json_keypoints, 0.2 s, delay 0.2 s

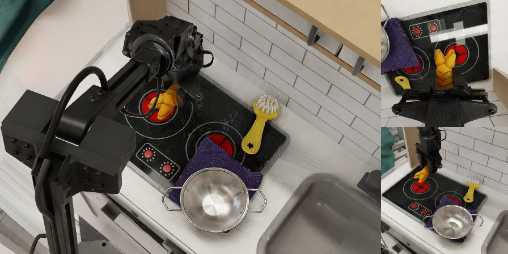R 303 99 84, 2 0 -100, 19 98 0, 27. Camera 27 -151 878, 28 23 -93, 64 -77 0
{"arm": {"points": [301.0, 99.0, 204.0, 298.6, 75.5, 84.0, 307.6, 121.9, 84.1]}}

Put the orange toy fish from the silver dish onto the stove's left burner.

{"arm": {"points": [316.7, 133.0, 177.9, 315.5, 122.8, 57.9, 319.2, 142.4, 57.8]}}
